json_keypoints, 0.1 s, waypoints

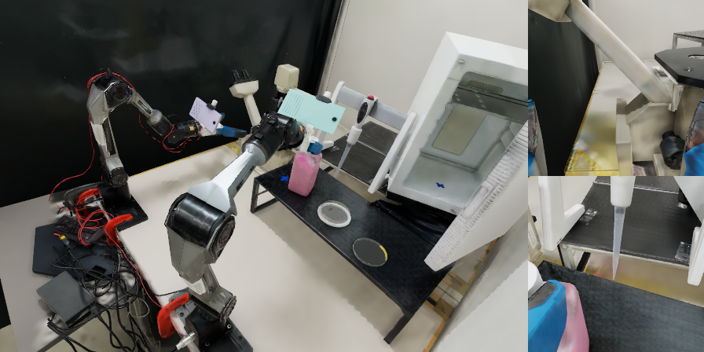R 436 -151 406, 86 24 -45, 27 -96 1, 37. L 511 297 242, 99 2 -11, 2 -100 -9, 139. Camera -225 -589 855, 59 54 -60, 73 -67 12
{"right": {"points": [332.5, -180.1, 460.5, 428.0, -124.1, 406.2, 443.3, -178.7, 406.5]}, "left": {"points": [391.4, 294.0, 254.2, 511.9, 218.0, 234.4, 509.5, 375.9, 248.7]}}

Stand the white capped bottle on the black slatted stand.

{"right": {"points": [336.5, -182.8, 451.7, 436.4, -144.7, 396.2, 441.8, -164.0, 396.2]}, "left": {"points": [391.5, 294.1, 254.5, 512.1, 218.1, 235.0, 509.5, 376.1, 249.2]}}
